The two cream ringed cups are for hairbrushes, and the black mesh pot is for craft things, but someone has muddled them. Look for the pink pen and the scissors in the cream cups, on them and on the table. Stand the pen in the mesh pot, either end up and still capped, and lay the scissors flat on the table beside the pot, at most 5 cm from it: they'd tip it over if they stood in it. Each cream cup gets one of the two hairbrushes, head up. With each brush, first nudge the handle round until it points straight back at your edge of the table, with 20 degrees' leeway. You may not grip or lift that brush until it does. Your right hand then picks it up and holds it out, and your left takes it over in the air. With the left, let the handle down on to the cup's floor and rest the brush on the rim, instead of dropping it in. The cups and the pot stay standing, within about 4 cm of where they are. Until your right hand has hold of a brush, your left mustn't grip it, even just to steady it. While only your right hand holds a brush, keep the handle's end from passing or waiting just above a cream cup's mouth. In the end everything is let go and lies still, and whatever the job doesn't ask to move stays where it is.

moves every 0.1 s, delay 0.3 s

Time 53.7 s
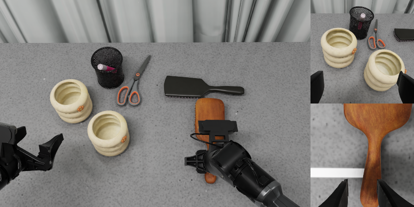C561 R533705320493596527600507502041 L438663321532553579595486471082

R512510507496501493514
R512511506496501493507
R510512505496501493500
R508513504496501494500
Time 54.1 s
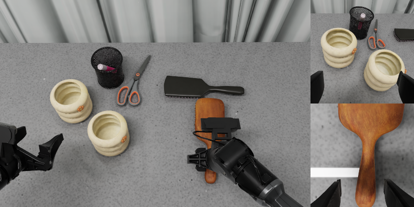C561 R535703321494596526600506501054 L438663321532553579595486471082

R508513505496501494500
R508514505496501494500
R507514504496501494500
R506512503497501495500
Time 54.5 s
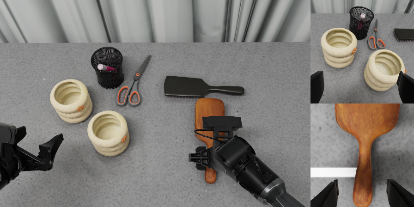C561 R536703321495596526600505501055 L438663321532553579595486471082

R504508502498500496500
R503504501
R502502500
hold
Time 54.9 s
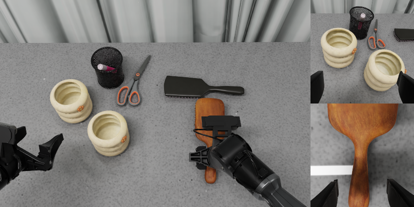C561 R537706322499597523600501501055 L438663321532553579595486471082

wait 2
R498506502500502500500
R496511503500504500500
R496510503500504500500
R495511503501503501500
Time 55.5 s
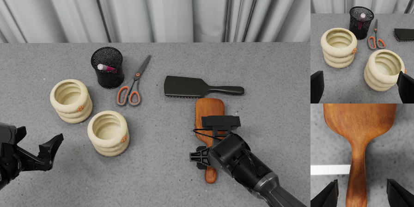C561 R538706322500597523600500500055 L438663321532553579595486471081

R495512502
R495512502
R495512501501501501500
R495509500
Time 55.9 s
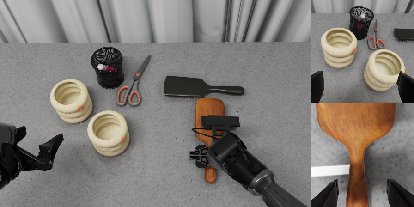C561 R538710323502597523600499496055 L438663321532553579595486471081

R496509500501501501495
R497509500500500501495
R497510500
R497508500
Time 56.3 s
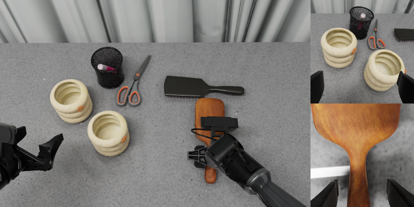C561 R537712324502597523600499494053 L438663321532553579595486471081

R496505499
R497503499
R497502498
R497502498
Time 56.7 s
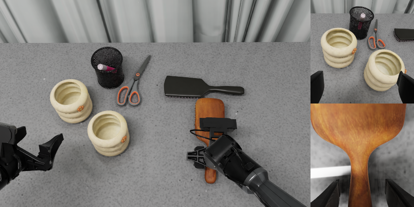C561 R537714324502597523600499495051 L438663321532553579595486471081

R497502498
R497502499
R498501499
hold
hold
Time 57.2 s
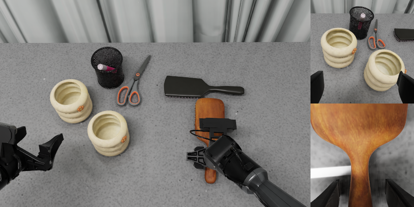C561 R537715324502597523600499495051 L438663321532553579595486471081

hold
hold
R500499500500501500460
R500499500500500500460
R500499500500500500464
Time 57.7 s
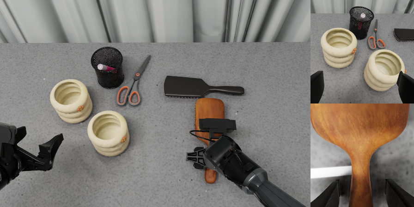C561 R537715324502597523600500495051 L438663321532553579595486471081

R500499500500500500477
R500499500500500500477
R500499500500500500477
R499492499
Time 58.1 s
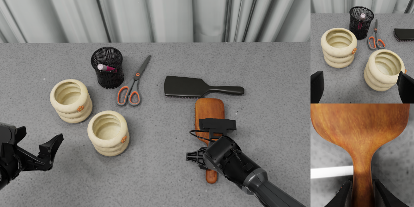C561 R537715324502597523600500495024 L438663321532553579595486471081

R499485499
R497475499501498501490
R495467500502497502490
R491465502503491505490
R488467504504487507490
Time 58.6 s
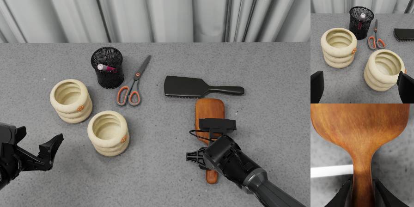C561 R537713324502598521600499494024 L438663321532553579595486471081

R483469505505482509490
R483470507507480510490
R483469509509480511490 L509493505500502496500
R482467511511480511490 L517486510500504492500
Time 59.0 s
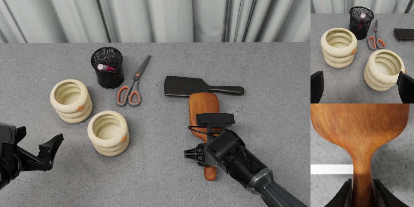C561 R533705324494597523600505507024 L438663321532553579595486471081

R480463514514480512490 L529476516500507486500
R480461515515480512490 L537468520500508482500
R480458515517481513490 L542464521499510480500
R480456515518481513490 L544463521498510479500
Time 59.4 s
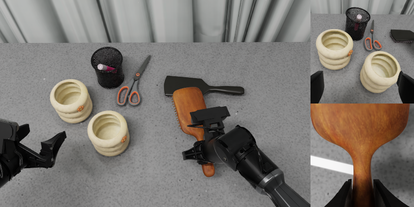C561 R528698325480595525595512529024 L442660324538552577593480468081

R481453515520482513490 L546463519497511479500
R482450515521483512490 L548464516496511480500
R484450514522485511490 L547466511496511481500
R485450514522487511490 L545468507496511482500
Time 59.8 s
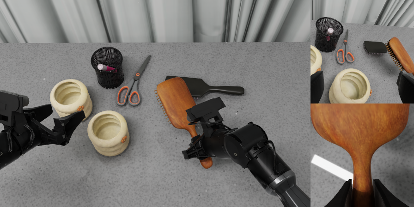C561 R524690327466589530585515550024 L455651332556545570582459460081

R487456513519490511490 L536473503497509485500
R489458512518492510490 L532475500497508487500
R490460512517493510490 L530478498498507488500
R491461511516495510490 L528479496498507489500
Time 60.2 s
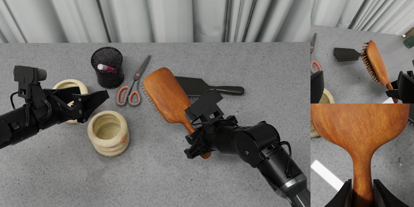C561 R521681330456582536574511566024 L469644338570537561569443455081

R492462511515496510490 L523479495499506491500
R492466510513498509490 L516480494501504493500
R493468509512498509490 L514481493501504493500
R493469509511499509490 L513483492501504494500
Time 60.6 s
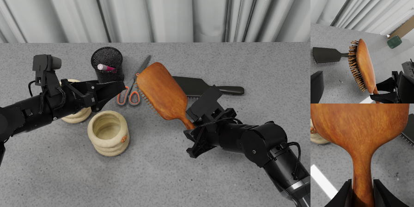C561 R520677331450577540568506574024 L477642340577533554560434455081

R494469509511499509490 L513483492501504494500
R494469509511500510490 L512483491502503494500
R494468509511500510490 L512482491502503494500
R494469509511500510490 L512482491502503494500
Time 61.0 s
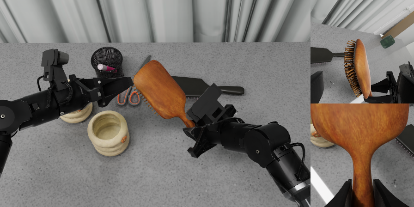C561 R519675331448575541564502577024 L481641341580531551556430455081

R494471508509501509490 L509483490502503495500
R495473508508501509490 L506483489503503496500
R495475507507502509490 L504482489503502497500
R495475507507502508490 L503482488504502497500
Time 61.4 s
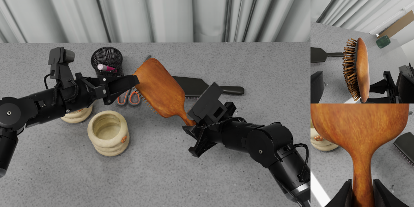C561 R519672332446572543562500578024 L484641342582529549552427455081

R495475507507502509490 L503483488504502498500
R495475507507502509490 L503484488503502498500
R496479506506502507490 L502485489503502498500
R498486504504502505490 L501487490503501498500
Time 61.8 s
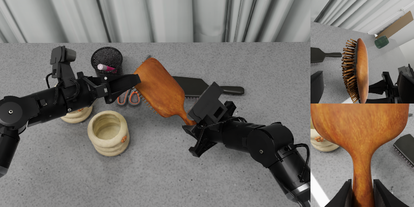C561 R518671332445571544562500578024 L484641342583528549551427455081

R499493503 L501492493
R500498501 L501497496
hold
L500502501
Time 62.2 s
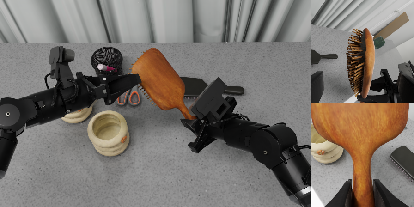C561 R517666334441565549563499577024 L485637339584525549549427453081

L500502501
L500502501
L500502500
hold
L500502501
hold
L508505504
L516508508499498500500
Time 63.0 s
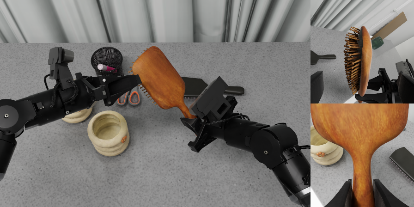C561 R517666334441565549564500577024 L485637339584525549549427452081

L523511514499497499495
L524514519499496500495
L521514520499496500500
L513509515500497501500
L510504512500498501495
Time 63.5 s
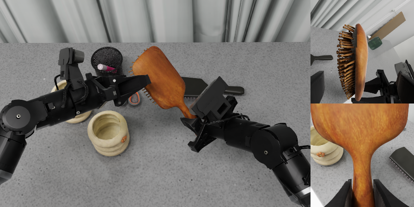C561 R517666334441565549564500577024 L492638341584523549548427452077

L509500510501498500495
L509499509
L508500509
L507499508
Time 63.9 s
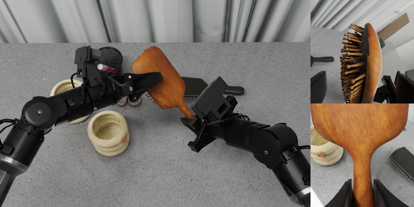C561 R517666334441565549564500577024 L496642344583524550549426454073

L504498507
L504497506
L504497506
L504497506
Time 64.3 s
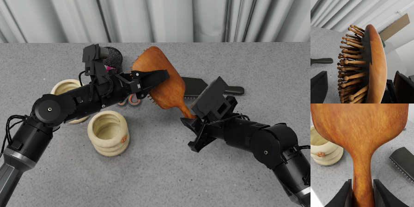C561 R517666334441565549564500577024 L499643346583524550549426455073

L502497505502499501460
L500496503502499501460
L499495502502499501460
L499495501502499501460
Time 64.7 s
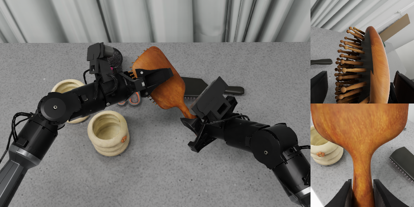C561 R517666334441565549564500577024 L501644348583524550549425455059

L499495501502499501460
L499495501502499501460
L499495501
L499496501
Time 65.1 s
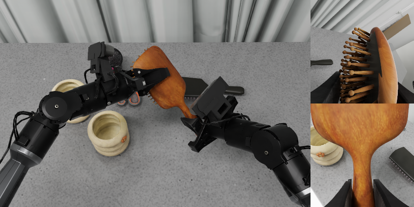C561 R517666334441564549564500577024 L501644348583524550549426455044

L498497501
L498498501
L498498501
L499498501
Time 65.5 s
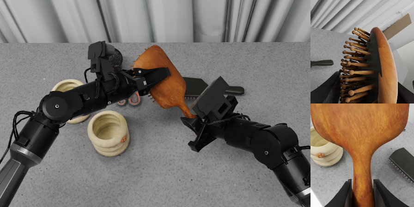C561 R517666334441564549564500577024 L501643348583525551550426454044

L499498501
L498498501
L499498501
L499498501
L499498501
L499498501
L499498501
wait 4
R500501500499499499532
R500501500499499499532
R500501500499500499526
R500500501500500500507 L501503497
R500500502 L501504496
L502503496
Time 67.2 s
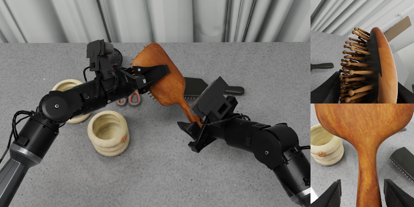C561 R517666333441565548563500577054 L501642349582523553551427454044

L501503497
R507493495 L489502505500500502490
R515485489 L477501513502498504490
R521483485500502500500 L466500519504496505490
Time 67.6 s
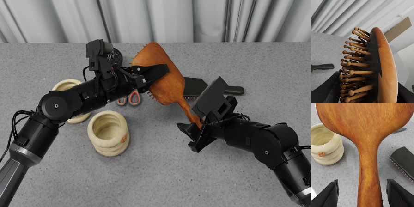C561 R517666334441565548563500577054 L501642349582524553551427454044

R523481483500504500500 L462497521505496505490
R523484483499505500500 L461496520505496505490
R517490488499504500500 L475497512503498504490
R518497492498507499500 L475498511503498503490
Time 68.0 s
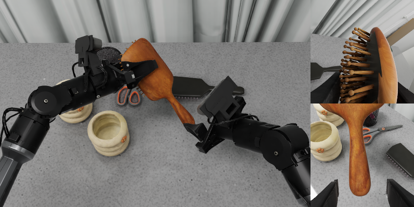C561 R523662331442565549565500576054 L491643354578526556556431454044

R521502494497510499500 L472499512503498504490
R525506494497513499500 L464499515503497505490
R520507495497510499500 L474498512502498503490
R520509496497510499500 L473500511501498503490
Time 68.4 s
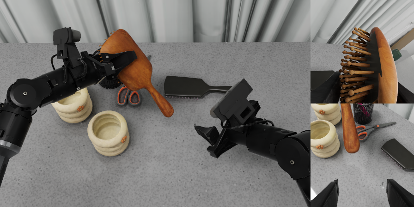C561 R528659328446566552570500572054 L481642359575527560561436453044

R523510497497512498500 L470501512501498504490
R526512496497514498500 L463501514502497505490
R520510498498511498500 L473502511502498503490
R521509498498512499500 L472502510501498503490
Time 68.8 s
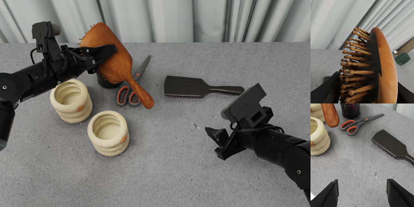C561 R535661327453568556577501563054 L470641362571529564566440454044

R524509498499513499500 L469501510501497503490
R528510498499515499500 L463500512501497504490
R522507499500511499500 L472500510501497503490
R522507500500512499500 L472501509501498503490
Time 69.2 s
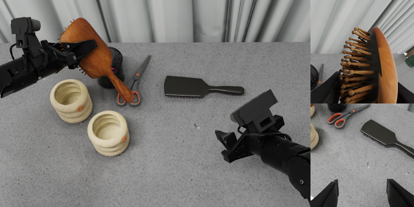C561 R541663325461570559585502553054 L459641366567531568571445455044

R524507500501513498500 L468502509501497504490
R528508499501515498500 L461501509502496505490
R522506501501511498500 L471501508501497503490
R519505501501510498500 L474501506501497504490
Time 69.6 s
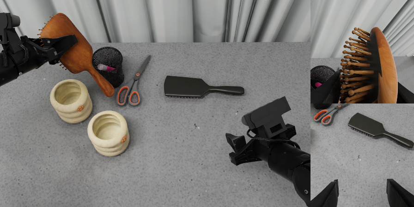C561 R547665324468571563591503542054 L447640368562533571576450457044

R516505502501508498500 L475501505500496504490
R516505501501508498500 L475501505501496505490
R515505502502507498500 L476501505501496504490
R514504502502506498500 L481501505500497503490
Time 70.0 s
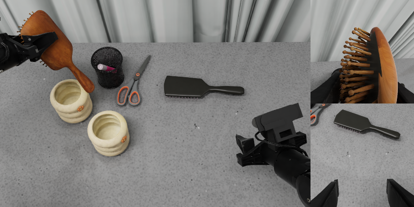C561 R552667322475572565595503532054 L437640370556535575581456461044

R511503504502505497500 L488501504
R508502504501503497500 L491501504500498501490
R506502504501502497500 L491501503500498501490
R505502504501501497500 L490501503500497501490
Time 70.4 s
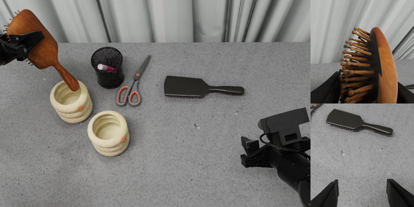C561 R555667322478571567596504527054 L430640371550538578585462464044

R505502504501501497500 L490500503501497501490
R505502504501501497500 L490500503501497501490
R504502504 L490498503501497502490
R503502503 L492498503501497501490
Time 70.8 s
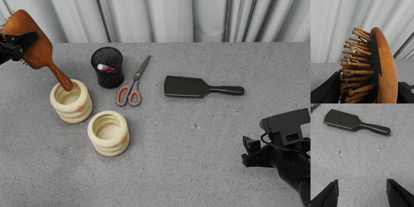C561 R556667322479571567596503526054 L427641371548540579587464466044

R501502502 L495497503
R500502501 L497498503
L498497503
L498497503
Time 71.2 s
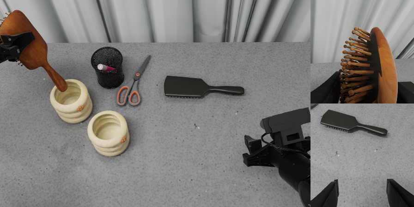C561 R557667322481571568597501526054 L425641371545541579588467467044

L498497503
L498497503
L499498502
L499498502
hold
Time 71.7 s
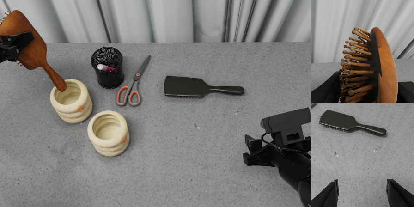C561 R557667323482571568597501525054 L424641371545541580589467467044

hold
hold
hold
hold
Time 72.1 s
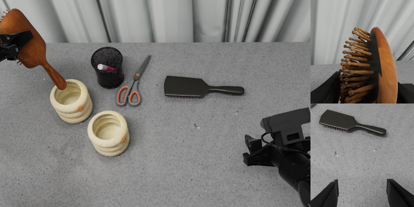C561 R557668323482571568597501525054 L424640372544540580589467468044

L502511500
L503521500
L505533499500500500490
L507537497
L509526495
L510526495503502501490
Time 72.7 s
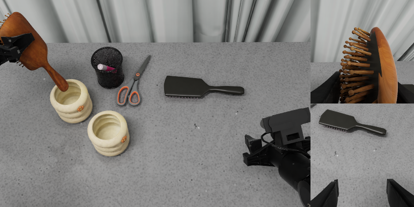C561 R557668323482571568597501525054 L423647373544540580588464470044

L512529494503503502490
L512525494502503502490
L511527494500504500490
L510526494500504498490
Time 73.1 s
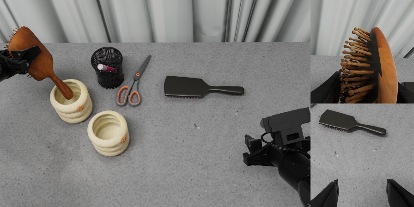C561 R557668323482571568597501525054 L424658373542539582589464471044

L511523493500505498490
L508520494499505495490
L505518496498505493490
L505518496497506491490
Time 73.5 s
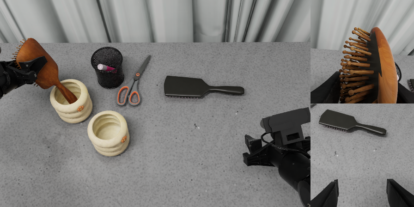C561 R557668323482571568597501525054 L424667373542539582589463472044

L506517495496507492490
L509512494497507494490
L510510493498508495490
L509511493498508495490
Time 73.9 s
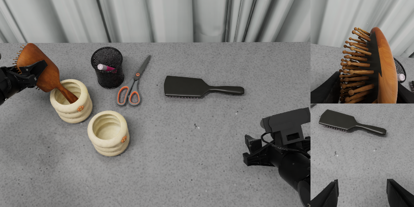C561 R557668323482571568597501525054 L422672374543536583586456475044

L509512493497508494490
L508513493497508494490
L508513493497508494490
L509510492498508496490
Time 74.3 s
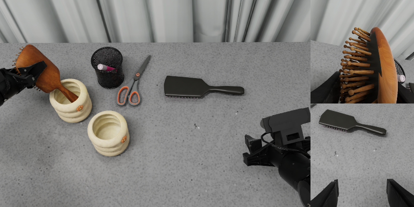C561 R557668323482571568597501525054 L421674374545535582584451475044

L511507491499508498490
L512507491499509499490
L512507491499509499490
L512506491499509499490
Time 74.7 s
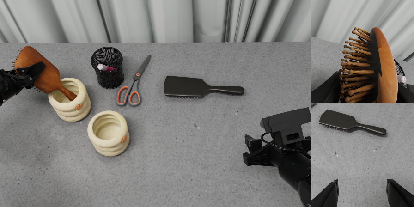C561 R557668323482571568597501525054 L420675375546534582582447476044

L512506491499508499490
L512506492499507500490
L510504493499506499490
L510504494499506500490
